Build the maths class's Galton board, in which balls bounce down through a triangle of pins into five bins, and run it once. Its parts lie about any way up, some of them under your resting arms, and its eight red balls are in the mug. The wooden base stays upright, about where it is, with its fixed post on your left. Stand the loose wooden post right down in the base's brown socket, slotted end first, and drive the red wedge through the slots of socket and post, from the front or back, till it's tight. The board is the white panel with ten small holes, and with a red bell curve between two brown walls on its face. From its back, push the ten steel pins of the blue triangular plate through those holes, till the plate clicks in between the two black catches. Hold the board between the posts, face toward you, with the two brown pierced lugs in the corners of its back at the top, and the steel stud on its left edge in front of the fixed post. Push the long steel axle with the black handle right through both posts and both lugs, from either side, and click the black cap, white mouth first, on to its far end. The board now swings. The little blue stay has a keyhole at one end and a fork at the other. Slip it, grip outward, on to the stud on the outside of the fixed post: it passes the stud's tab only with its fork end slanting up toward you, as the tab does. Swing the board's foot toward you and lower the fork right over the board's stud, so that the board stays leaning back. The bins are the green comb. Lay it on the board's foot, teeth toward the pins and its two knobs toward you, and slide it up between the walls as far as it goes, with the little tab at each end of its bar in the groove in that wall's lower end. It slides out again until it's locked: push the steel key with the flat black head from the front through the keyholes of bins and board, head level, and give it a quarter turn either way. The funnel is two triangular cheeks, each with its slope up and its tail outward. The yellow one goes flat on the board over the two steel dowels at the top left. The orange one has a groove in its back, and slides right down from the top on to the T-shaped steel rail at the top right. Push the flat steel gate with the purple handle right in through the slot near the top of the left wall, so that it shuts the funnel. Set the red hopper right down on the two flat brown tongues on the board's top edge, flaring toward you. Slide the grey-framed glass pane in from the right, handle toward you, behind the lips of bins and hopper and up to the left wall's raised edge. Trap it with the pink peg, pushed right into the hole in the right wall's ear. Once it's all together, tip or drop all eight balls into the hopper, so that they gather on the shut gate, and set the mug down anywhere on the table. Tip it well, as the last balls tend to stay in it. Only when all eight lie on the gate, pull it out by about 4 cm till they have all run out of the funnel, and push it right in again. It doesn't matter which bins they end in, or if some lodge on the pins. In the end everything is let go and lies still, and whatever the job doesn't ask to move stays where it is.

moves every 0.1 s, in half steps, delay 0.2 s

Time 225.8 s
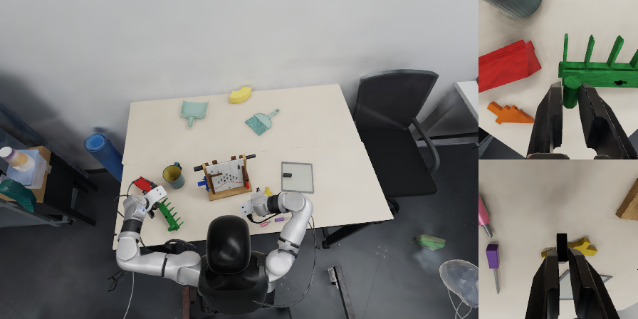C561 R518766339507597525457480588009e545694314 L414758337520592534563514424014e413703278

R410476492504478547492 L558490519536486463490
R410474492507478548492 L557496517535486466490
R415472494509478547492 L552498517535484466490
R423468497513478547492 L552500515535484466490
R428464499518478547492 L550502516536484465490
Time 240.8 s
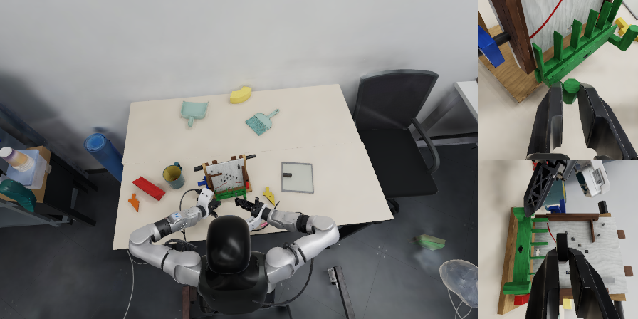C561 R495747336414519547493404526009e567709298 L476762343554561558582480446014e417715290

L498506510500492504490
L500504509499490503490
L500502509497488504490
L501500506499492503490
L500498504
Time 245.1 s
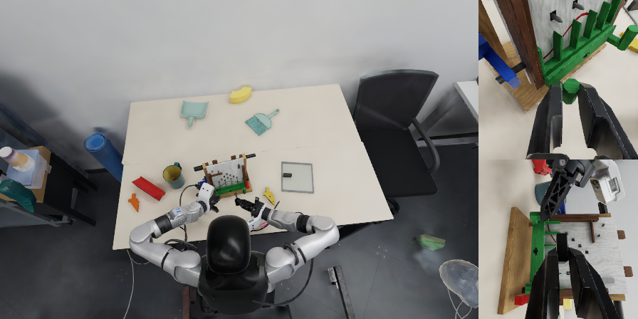C561 R495747336414519547493404526009e567709298 L475756347548562562585483451014e417713292

hold
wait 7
R490520502
R481538507
R488536508
R494534510503500496492
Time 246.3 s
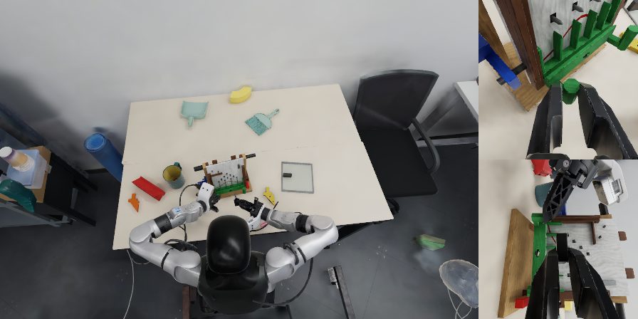C561 R492750336413518546494404526009e566711299 L475756347548563561585483451014e417713292

R493534508
R488536508
R494526507
R496518511
R499514512
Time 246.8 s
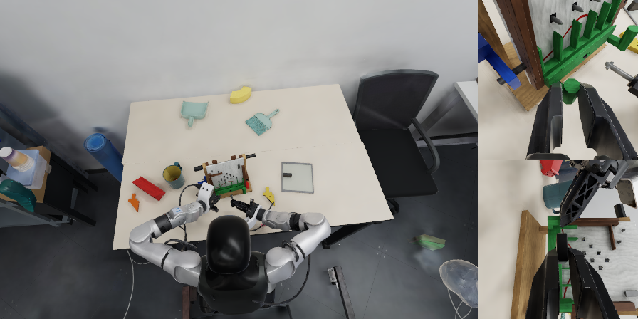C561 R490756337413519546493404526009e563716303 L475756347548563561585483451014e417713292

R497514512
R498510510
R498508510
R498506514
R498504514
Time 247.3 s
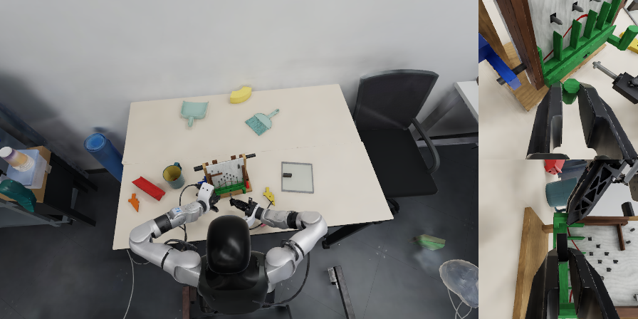C561 R489758340413519545491403525009e561718305 L475756347548563561585483451014e417713292

R499502512
R501498506
R500498504
R499498503
R499498503
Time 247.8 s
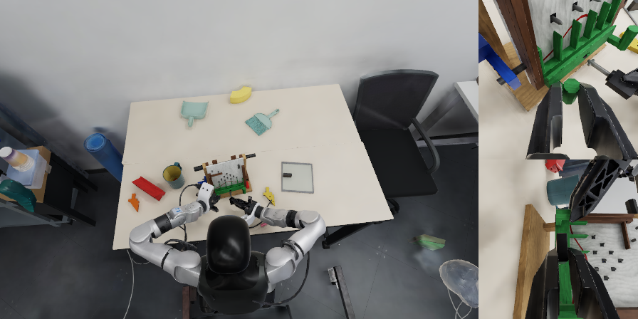C561 R489759341413519545492404525009e560718306 L475756347548563561585483451014e417713292

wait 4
R502498504
R503498505500502500492
R503500505
R502502504
hold
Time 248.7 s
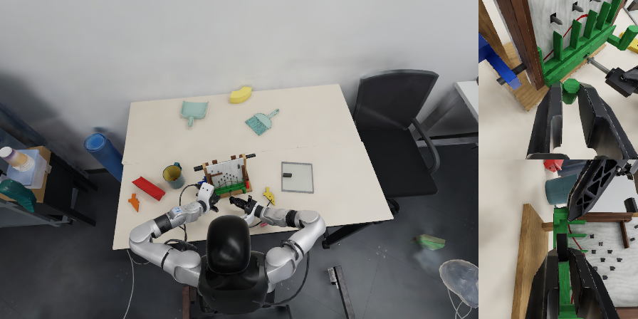C561 R488759342413519546492404525009e560718306 L475756347548563561585483451014e417713292

hold
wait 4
R503502501
hold
hold
hold
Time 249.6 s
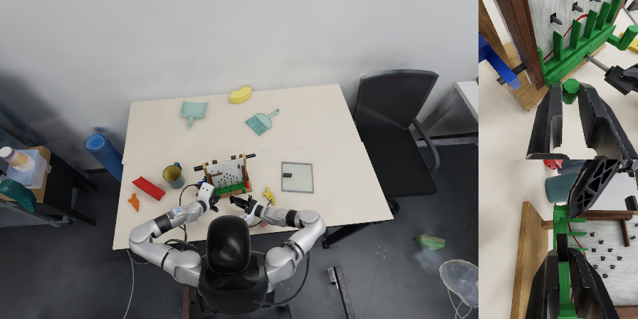C561 R489759342414519547492403525009e560718306 L475756347548563561585483451014e417713292

R499502503
R499502507
R498502510
R497502512
R497502512
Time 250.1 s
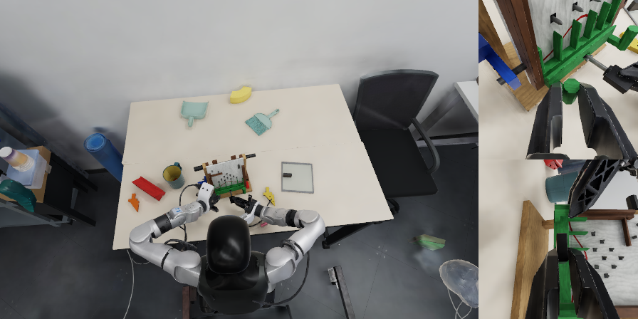C561 R489759343414519547492404525009e559719306 L475756347548563561585483451014e417713292

R498502514
R498502510
R500502504
hold
hold
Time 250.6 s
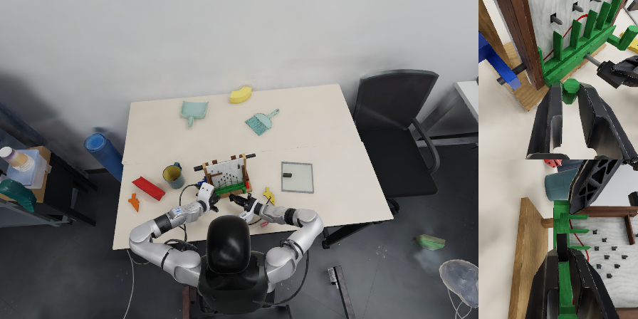C561 R488760345413519546493404525009e558719307 L475756347548563561585483451014e417713292

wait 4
R497502508501500497492
R495504513
R496504515
R497504512
R498504510
R498502510
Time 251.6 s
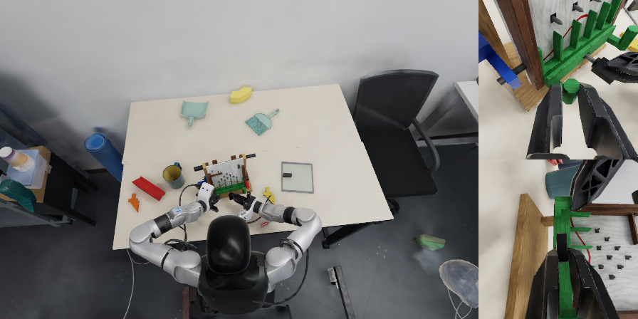C561 R487760347414519547491403525009e557720308 L475756347548563561585483451014e417713292

R498502510
R496502511
R496504511
R497502508
hold
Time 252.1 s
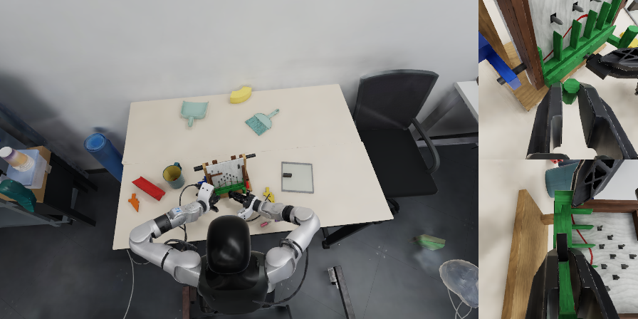C561 R487761349414519547491403525009e556720309 L475756347548563561585483451014e417713292

hold
hold
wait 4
R499502503
R497502508
R499502507
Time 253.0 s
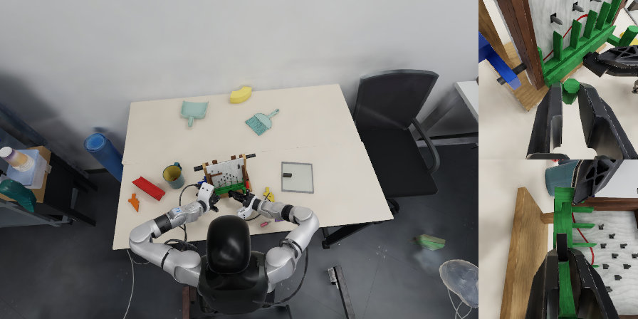C561 R487761350414520547491403525009e555720309 L475756347548563561585483451014e417713292

R498502505
R499502503504498485492
R499502503508494470492
R498502501512492461492
R500504500513492458492
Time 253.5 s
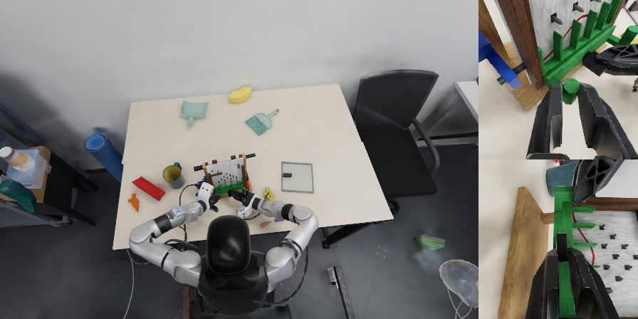C561 R486761350414525545485404524009e555719310 L475756347548563562586483451014e417713292

R500504500513490458492
R501504502513490458492
R501504502513490458492
R503504501513490458492
R503504501513490458492
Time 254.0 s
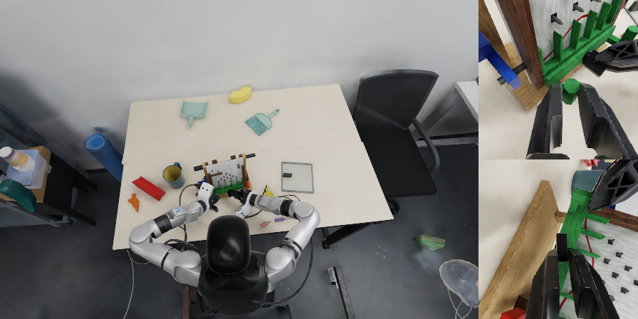C561 R486761350422547541454412514009e554711312 L475756347548563562586483452014e417713292

R503504501513490458492
R503504501513490458492
R504502503512490459492
R504502503512490459492
R504504503513490458492e478486510
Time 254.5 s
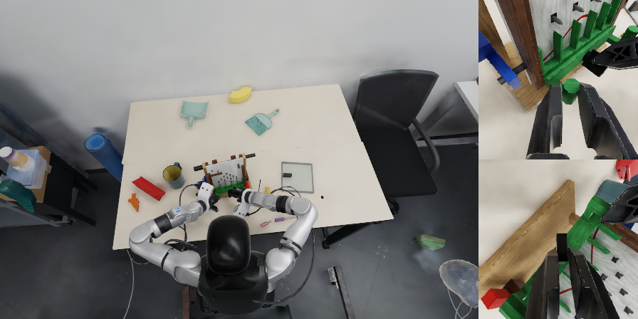C561 R486761350436566540429430502009e550705314 L475756347548563562586483451014e417713292

R504502503513490458492e476488509
R503500501513490458492
R503500501513490458492
R504502503512490459492
R504502505512488459492
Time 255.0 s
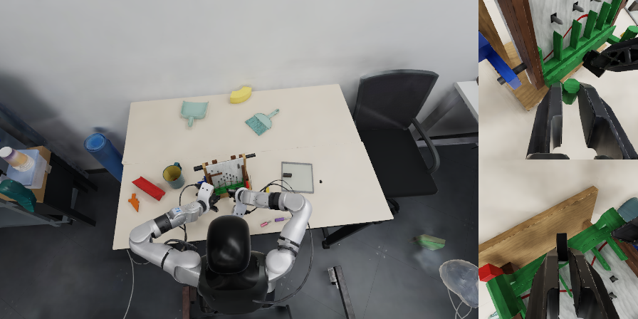C561 R487761350457580542410456491009e543700316 L475756347548563562586483451014e417713292

R504502505512488459492
R504502505513488458492
R504502505513490458492
R504500505512490461492
R505500506512490461492
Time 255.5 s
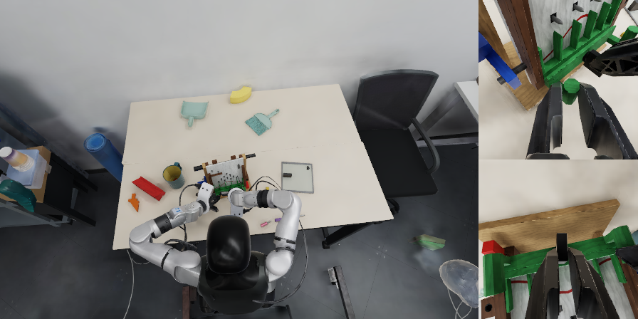C561 R487761350480586546403488481009e534696318 L475756347548563562586483451014e417713292

R505500506508492474492
R505500506503496488492
R504500505
R503498505
R503498505
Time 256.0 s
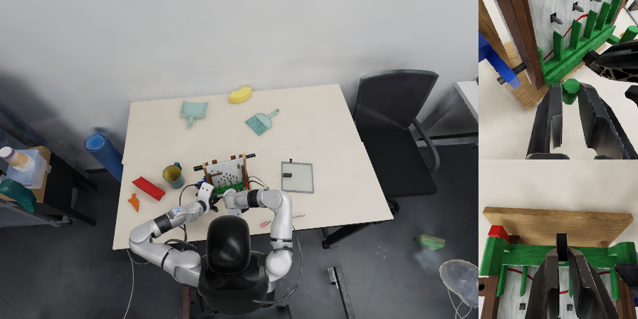C561 R487762350492587549403505475009e528695318 L475756347548563562586483451014e417713292

R503500505
R503500505
R503498505
R502498504
hold
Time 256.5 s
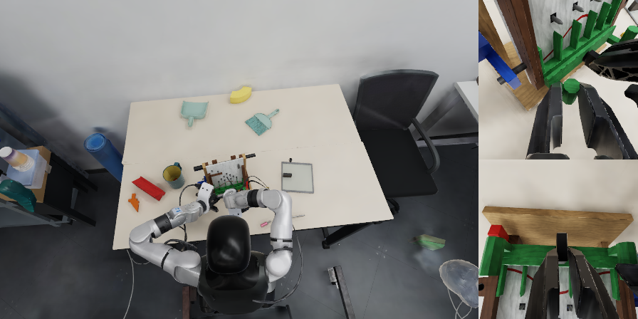C561 R487762350491587549403505474009e528695318 L475756347548563562586483451014e417713292

R499500503500500500515 L500500500500500500515
R496500502499500498515 L500500500500500500515
R496500500499500498511 L499502498500500500512
R496500495 L497510495
R500472482 L482504471
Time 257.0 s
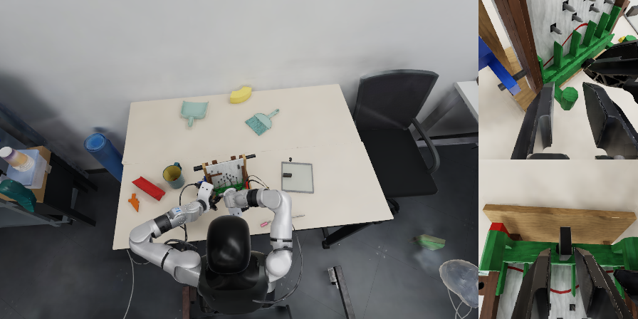C561 R487762351492587549404506474022e528694318 L475755348548561563586482451027e417712291

R502446468 L466498447
R498456468 L475496457
R521476470499492503505 L489486468510512489500
R546484476500486504505 L486482471517520479500
R564498485504478505510 L479482475519522480500
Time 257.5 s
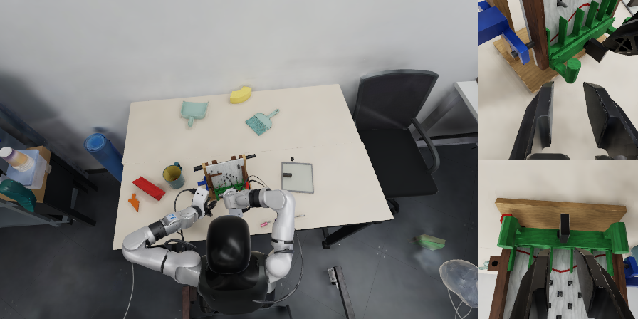C561 R489755347493587549403506475024e532690315 L471755340550561562585481450027e414709284

R565522491504474505508 L491480480517522481500
R564534496505472502500 L491484486516518482500
R567536497505474502508 L483488488515516484500
R567536497505472502507 L483490488515516484500
R565536498504474503500 L481490487515516484500
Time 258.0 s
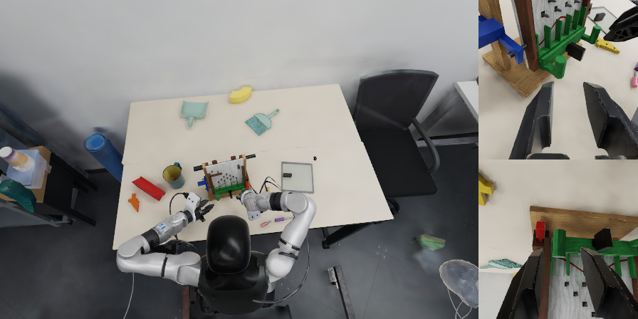C561 R506757348483584551407503464037e548690310 L468750336568543559572476435027e413706278

R565536498503472501508 L481492487513514485500
R567536501503474501508 L480490485513514485500
R570536502505476502500e546528467 L480492485513514485500
R570536502504476503508e540530468 L480492485513514485505
R563530503505474502507 L482494486513514485505
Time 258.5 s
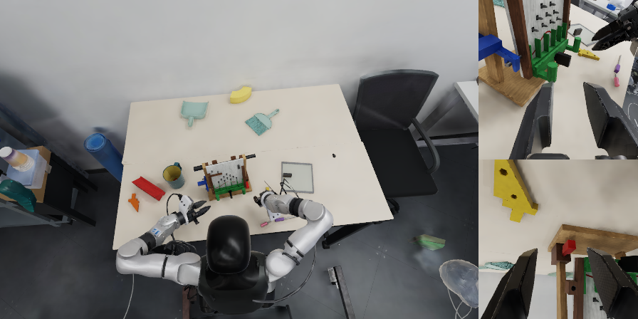C561 R522764349471582550414501450047e559693303 L465747333580527554560475424027e413707277

R553522508508476503500 L483494488511512486500
R540518505505482502500 L485498492506508490500
R521512501503490501500 L481494487509512487500
R504504498500494500500 L476490483513516481500
R497504495 L474488483516518477500
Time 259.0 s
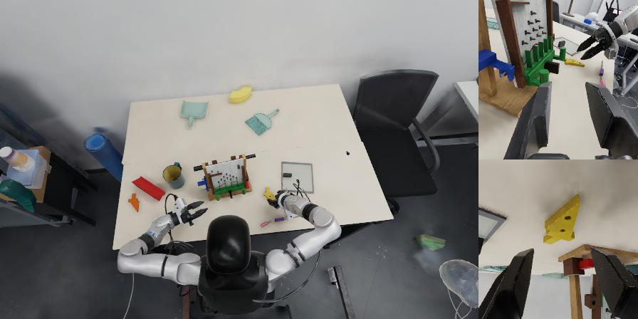C561 R534769350464579549421501439053e565698299 L464744330588513545547477415032e412710277

R497504495 L475490485515514480500
R498504496 L477492489513512485500
R498504496 L481496493507506492500
R498504496 L482496495506504493500
R496502497 L485496492505506491500
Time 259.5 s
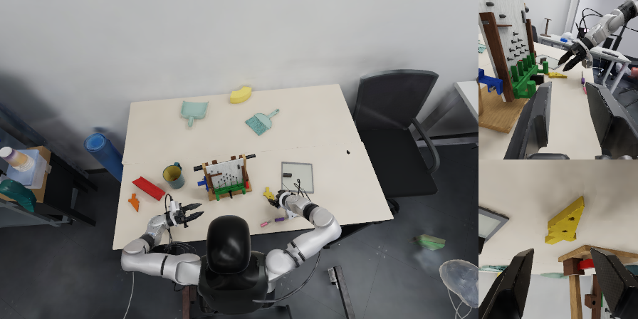C561 R534769350463579548421501438053e565698299 L460741327594495533532482407032e413716279

L483496493507508488500
L483496493507508488500
L485500496504504494500e501520493
L488502499e499510489
L494504501
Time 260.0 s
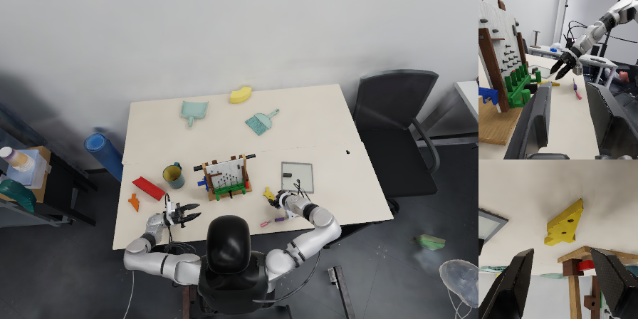C561 R533769350463580548421501438053e565698299 L458739325595484526524485404032e413719280

hold
L497506499
L496506497
L497506499
L497506499
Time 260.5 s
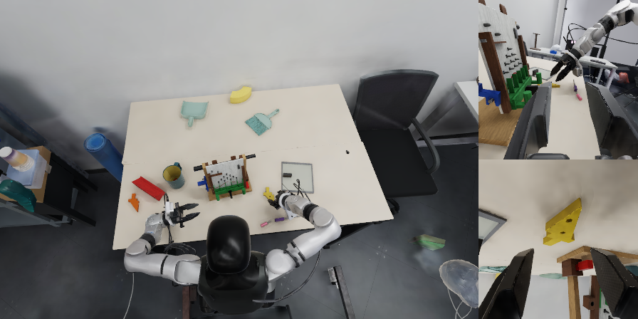C561 R533769349463579548422501438053e565698299 L458739326595484526524486404032e413720279

L497504499
hold
hold
hold
hold
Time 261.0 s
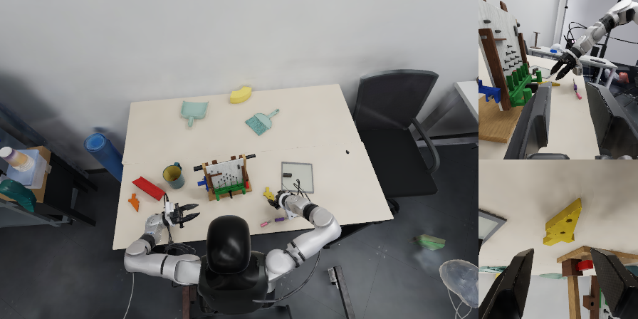C561 R533769349463580548422501438053e565698299 L458739325595485526524485404032e413720279

R494512507500500500496
R491522513
R492520520
R495512522
R498512519
R499510516
R500506513
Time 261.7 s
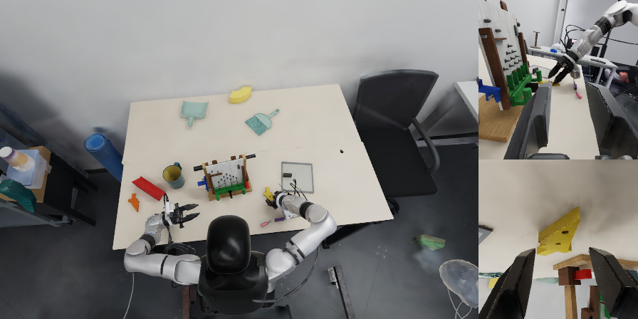C561 R530774351462580546423500436050e562701303 L458740325595485527524485404032e413720279

R498504514503502501495
R498508514503502501495
R498508514
R500504513
R502500510503504501460
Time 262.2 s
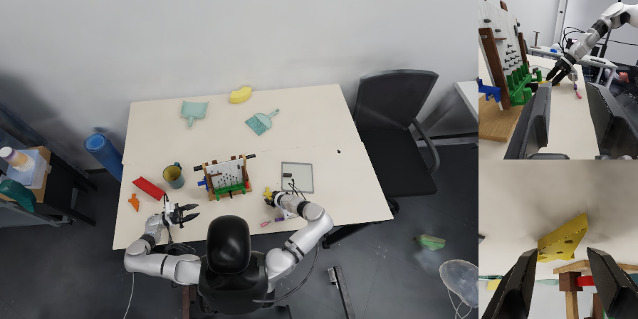C561 R529777353462580546423500436046e561703305 L458740325595485527524485404032e413720279

R503498507503504501460
R504498505500504500469
R506498504500502500469
R505498502500502500469
R504498503
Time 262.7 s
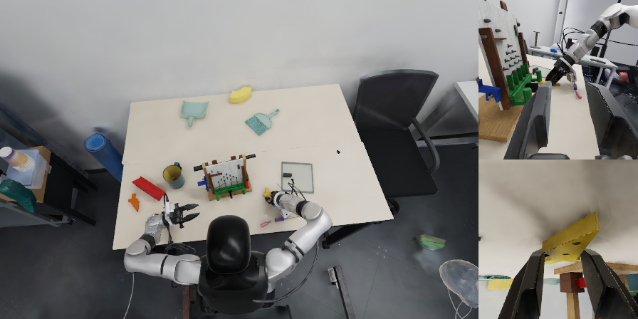C561 R529777354461579547423500437032e560704306 L458740325595485526524485404032e413720279

R504498503
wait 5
R497472499
R496446497498500501490
R482444484483504510490
R471462472467506520490
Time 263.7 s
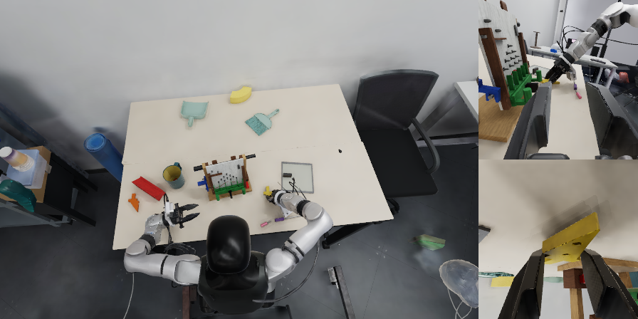C561 R530771355463578549422502438032e561701305 L458740325595485526524485404032e413720279

R464476466459508526490
R464478471462510527490
R463480473462512527490
R459478475463512529490
R460476477463512529490
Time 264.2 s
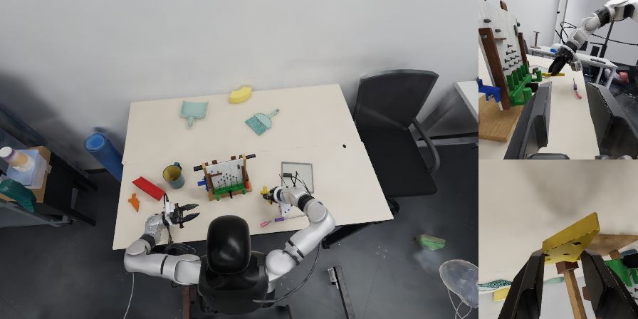C561 R524765349453582532419474447032e560696304 L458740325595485526524485404032e413720279

R460474477463512529490
R460474477465512528490
R460474477465512528490
R461474479463510529490
R459472480463510529490
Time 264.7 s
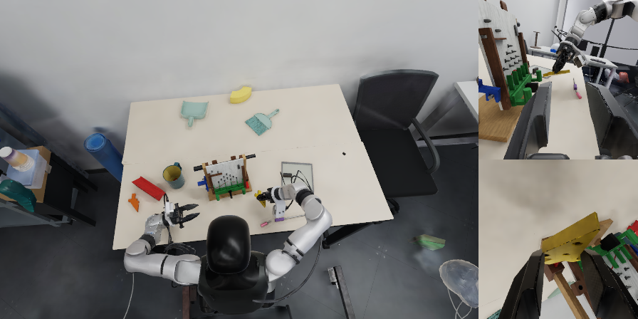C561 R517761344440578515422446467032e558695306 L458740325595485526524485404032e413720279

R461472479463512529490
R462474476463514529490
R462476476463512529490
R463476478461512530490
R464478480461512530490
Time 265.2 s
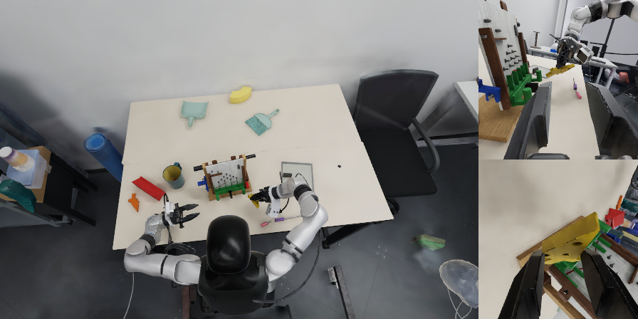C561 R509755340426567502433426490032e555696309 L458740325595485526524485404032e413720279

R465476481461514530490e495524509
R463476482463514529490e495524509
R460472486463512529490
R459472488463512529490
R464476489463512529490
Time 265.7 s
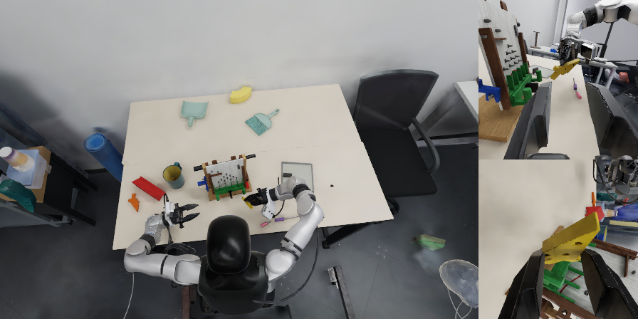C561 R502751336413550493450415518032e553701311 L458740325595485526524485404032e413720279

R466478489463514529490
R464478490463512529490
R463476493460512528490
R464476495460514528490
R467478496460514528490e497528504
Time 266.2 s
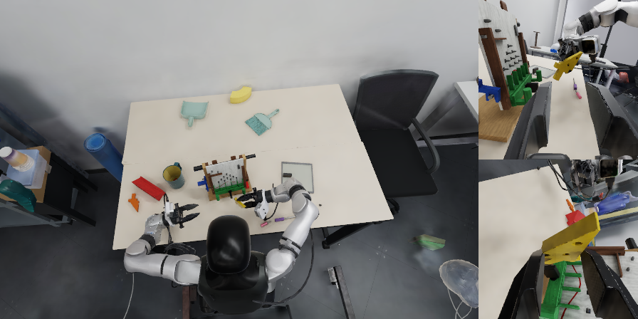C561 R494747333405529490469416546032e550705314 L458740325595485526524485404032e413720279

R467480496460514528490e500530500
R463474496462514531490
R461470497464512531490
R463476493463512529490
R466480494460512528490
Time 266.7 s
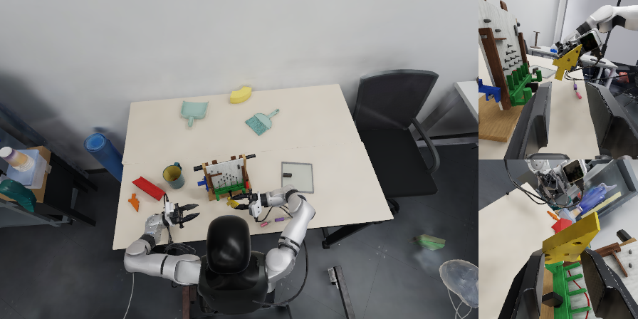C561 R486743332400508495491429570032e549711315 L458740325595485526524485404032e413720279

R466478494461514530490e505530496
R467478496461514530490e506532495
R468476498465512528490
R470476497469508524490
R476482496474508519490
